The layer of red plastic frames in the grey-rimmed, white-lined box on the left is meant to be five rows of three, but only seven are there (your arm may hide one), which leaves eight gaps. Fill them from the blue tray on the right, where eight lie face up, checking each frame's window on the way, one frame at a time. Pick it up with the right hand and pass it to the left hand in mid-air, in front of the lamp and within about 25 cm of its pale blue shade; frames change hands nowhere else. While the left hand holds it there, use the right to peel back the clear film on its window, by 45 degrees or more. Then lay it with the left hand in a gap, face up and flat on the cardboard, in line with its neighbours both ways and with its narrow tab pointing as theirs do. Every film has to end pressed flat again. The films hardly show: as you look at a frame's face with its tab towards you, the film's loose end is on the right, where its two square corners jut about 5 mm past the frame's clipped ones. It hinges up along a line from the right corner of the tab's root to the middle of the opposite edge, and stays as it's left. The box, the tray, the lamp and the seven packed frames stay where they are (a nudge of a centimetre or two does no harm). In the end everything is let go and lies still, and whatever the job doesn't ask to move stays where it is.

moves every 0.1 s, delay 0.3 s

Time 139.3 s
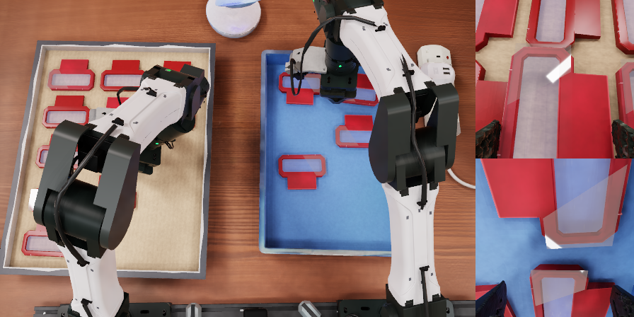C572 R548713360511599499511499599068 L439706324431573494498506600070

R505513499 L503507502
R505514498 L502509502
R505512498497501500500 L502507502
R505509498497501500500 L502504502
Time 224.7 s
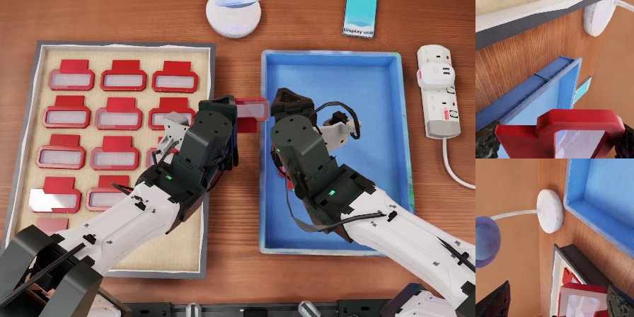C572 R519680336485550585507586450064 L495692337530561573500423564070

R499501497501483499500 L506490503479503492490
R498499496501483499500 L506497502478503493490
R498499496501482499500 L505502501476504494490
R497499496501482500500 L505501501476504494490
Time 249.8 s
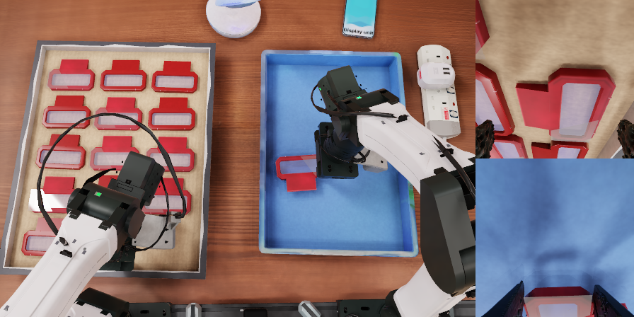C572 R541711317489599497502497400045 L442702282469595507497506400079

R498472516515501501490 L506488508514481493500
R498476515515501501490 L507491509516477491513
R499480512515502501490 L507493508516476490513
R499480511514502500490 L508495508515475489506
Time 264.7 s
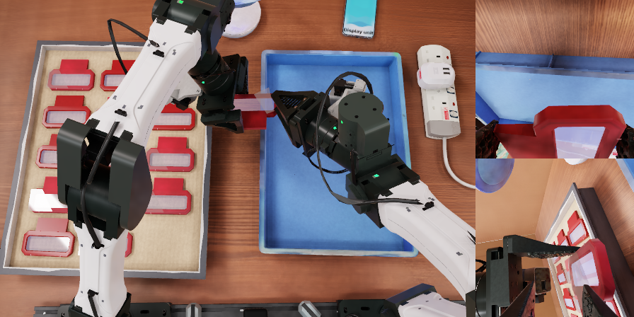C572 R515675337438539568526592470029 L501688335541589479514517598071

R499497490499500500491
R495502491497503498495
R492506491495507496500
R485507490493513493500
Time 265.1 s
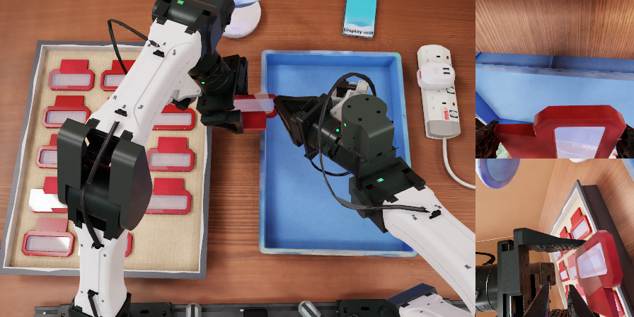C572 R515672335438539568526592471010 L501689335541589479514517598071

R482503492493519491500
R488495499497517494500
R498492507498521494500
R505497508495523492500
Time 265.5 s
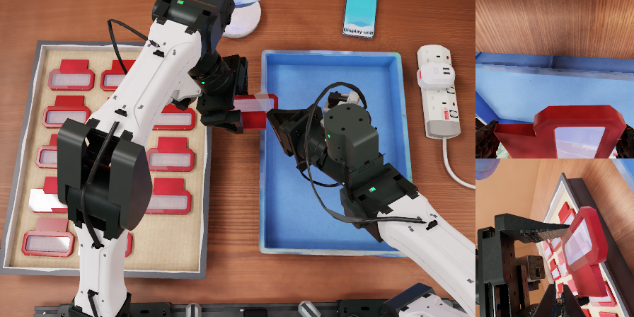C572 R511675329444548567530588463005 L501689335541589479514517598071

R500501511496518494500
R497504518499514496500
R498509514499509496500
R495510510499505497500
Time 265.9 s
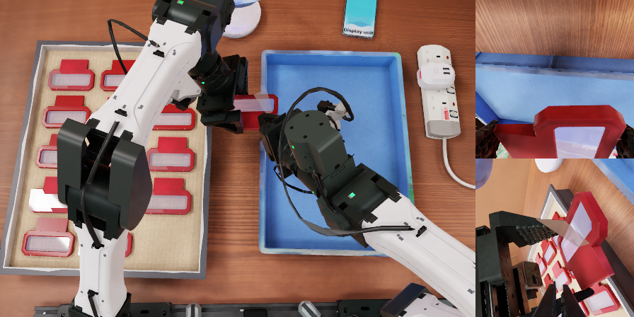C572 R509673328459555573530583454005 L501689335541589479514517598071

R494507509500503498500
R492506510
R491507510
R492507510
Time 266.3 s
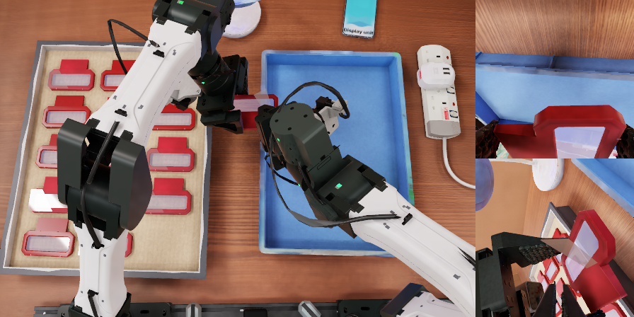C572 R509674332467557576527582450005 L501689335541589479514517598071

R493507509
R494506507
R493506506
R494505505
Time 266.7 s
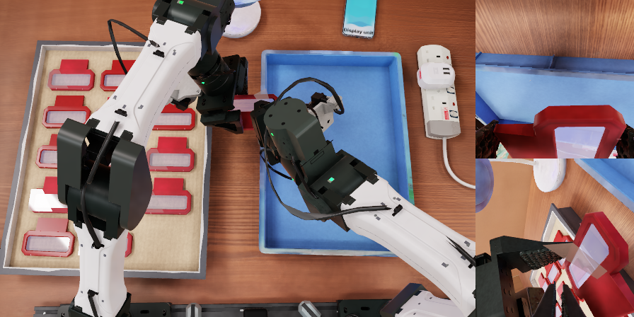C572 R508675335468556576527582450005 L501689335541589479514517598071

R495505504
R496504504
R496504503
R496505503
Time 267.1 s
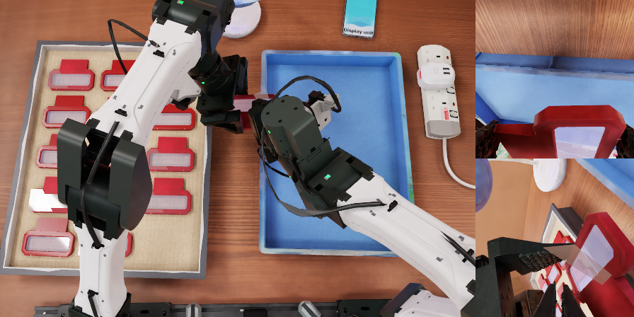C572 R507675335468556576527582450005 L501689335541589479514517598071

R497505502
R499502502
hold
hold
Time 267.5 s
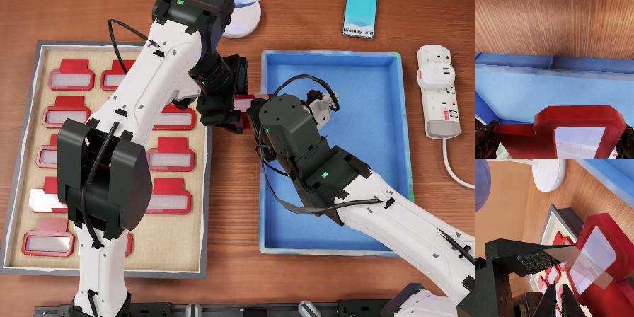C572 R507676336468557576528582450005 L501689335541589479514517598071

hold
hold
hold
hold
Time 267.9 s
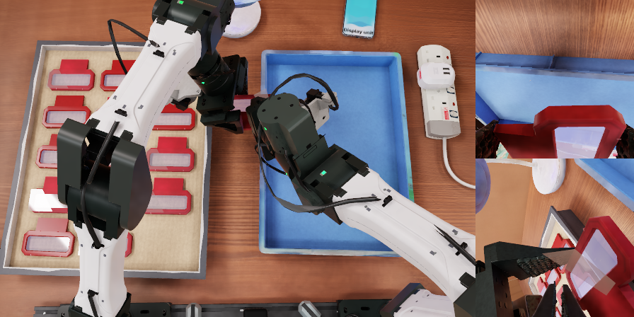C572 R507676337469557576528582450005 L501689335541589479514517598071

R503501502500500500533
R507501505500502500533
R514501509500504500516
R521501513499506500500
R520501512499506500500
R517501510500505500500
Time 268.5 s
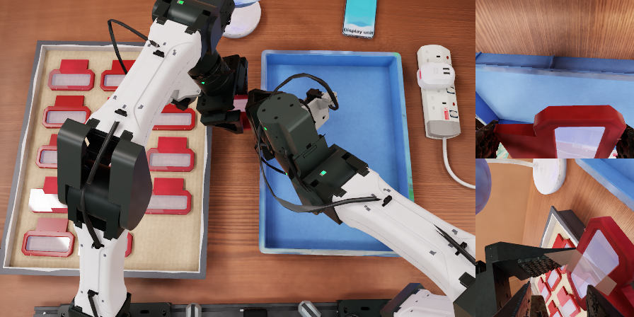C572 R507676337469557576527582450037 L501689335541589479514517598071

R512502506499503499500
R509502504
R513502507499503499535
R517502509499505499535
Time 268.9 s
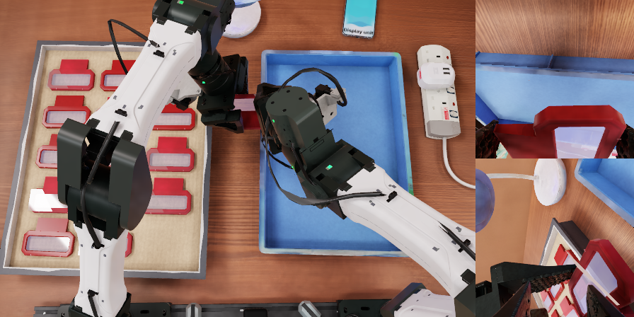C572 R511676340472557578525582449037 L501689335541589479514517598071

R523506509499506499517
R525508509498506499500
R523507506498505499500
R520506502498504499500
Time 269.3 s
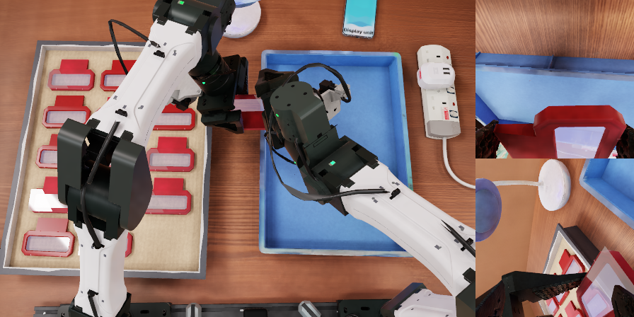C572 R513674342474556579523583449071 L501689335541589479514517598071

R518499491498503499495
R519493482498502499495
R520487477499502499491
R519484476500502500493
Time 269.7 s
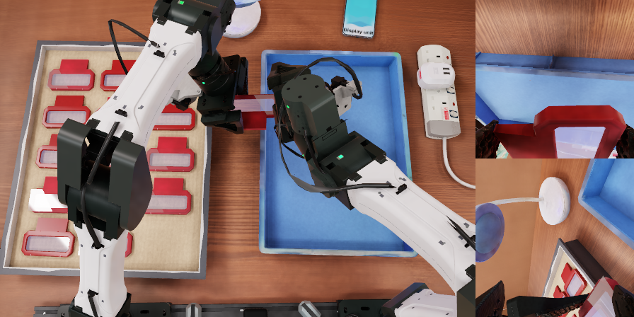C572 R517675344478556580521583448070 L501689335541589479514517598071

R515493482
R512501487
R509507491
R508509491
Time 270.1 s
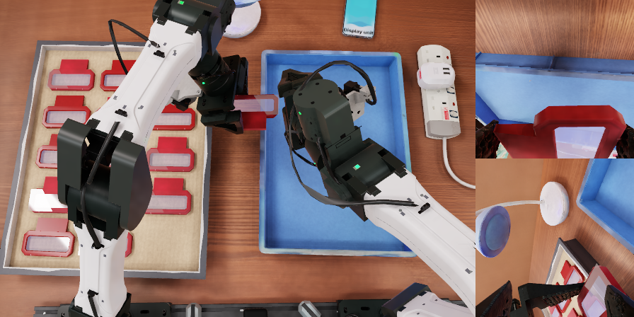C572 R521669339479556580521583448061 L501689335541589479514517598071

R508507492
R508507492
R506505495
R503502497
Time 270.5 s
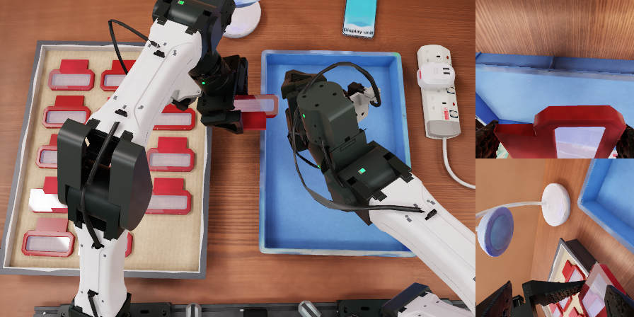C572 R522668338479556580521582447061 L501689335541589479514517598071

R502502498
hold
hold
hold
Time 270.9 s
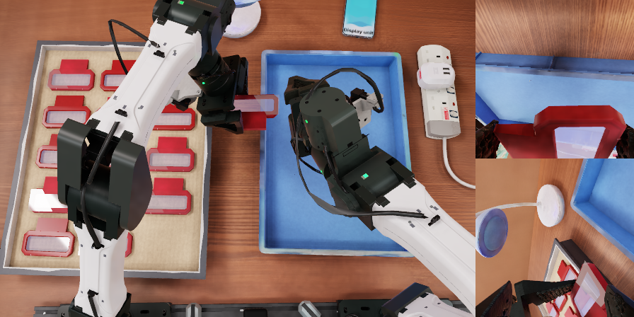C572 R523670336480557579521582446061 L501689335541589479514517598071

hold
R502500501 L500500500502504500490
R503499501 L499500500504508501490
R509498501 L498500499508514501490
R514498501 L497500498510520502490
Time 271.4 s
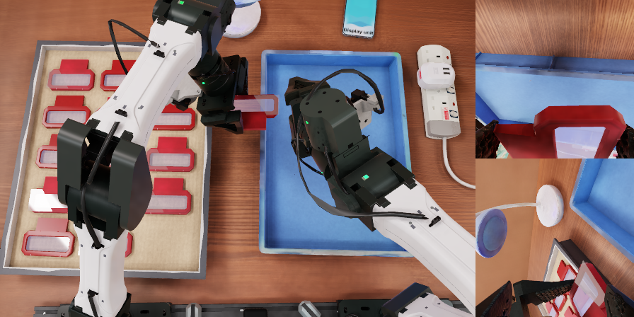C572 R524670336480557579521582446061 L501689335541589479514517598071

R519496501500499500530 L496500496512524503490
R520496501500497500530 L495501495513526504490
R524495501500496500515 L493502493513527504490
R526495500500495500500 L491503491512527505490
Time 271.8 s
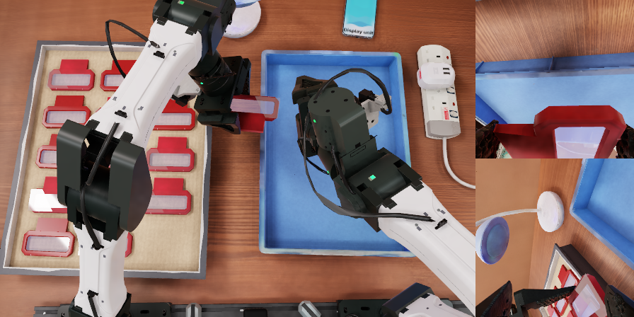C572 R527669336482557580519582446068 L501688334539590479527510596071

R527495500500495500500 L490506489511528506490
R526495500500494500500 L489508488511528506490
R522496500500493500500 L488508486510528506490
R519496499500493500500 L487507486510528506490
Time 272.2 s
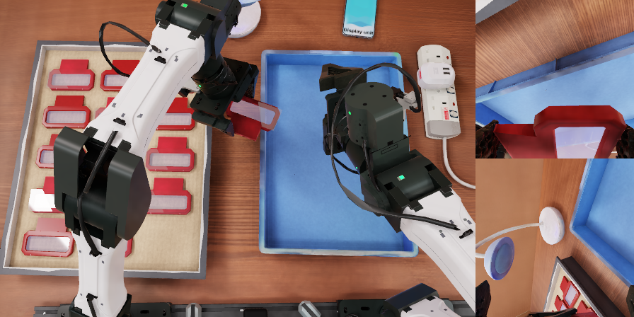C572 R538667337483557581517582446090 L500686333534592482550499586071

R513497499500493500500 L487506486510528506490
R510497499500493500500 L486507485510529506490
R505498500500494500500 L485507483509529507490
R502497500500494500500 L485507482509529507490
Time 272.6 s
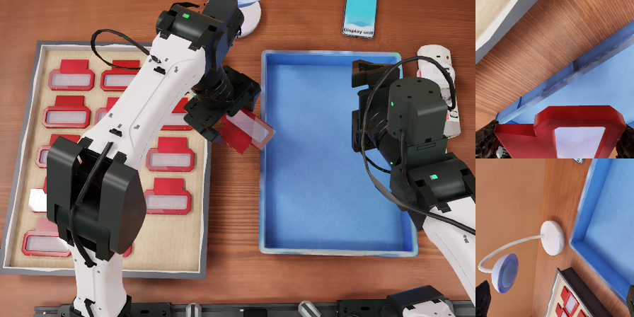C572 R549665337484557581517582445090 L498687328527595483571493570071

R498497500501495500500 L484507481508529507490
R497496501501495500500 L483507481508529507490
R497495501501496500500 L482507480507530507490
R497496502501496500500 L481508479507530508490
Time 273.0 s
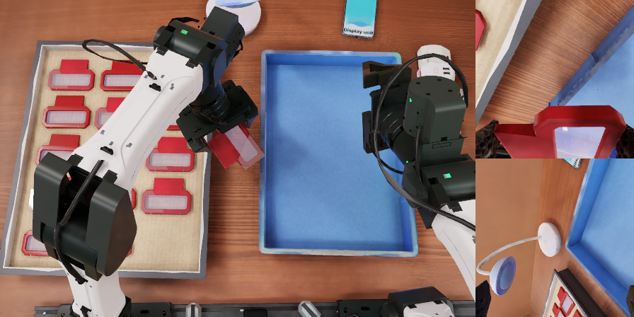C572 R552666337483558580518581445090 L495686322520597485588489546071

R497495502502497500500 L481508478506530508490
R498495502 L480507478506530508490
R498495502 L480507478505530508490
R499495503 L481507479505530508490
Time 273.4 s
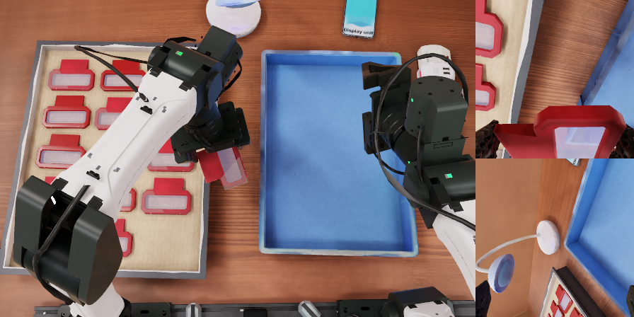C572 R552666336481558579520581445090 L490686314513598488598490519071

R499496503 L481508478504530508490
R500496502 L481508478504529509490
R500497502 L480508479503529509490
R500497501 L481507480503529509490
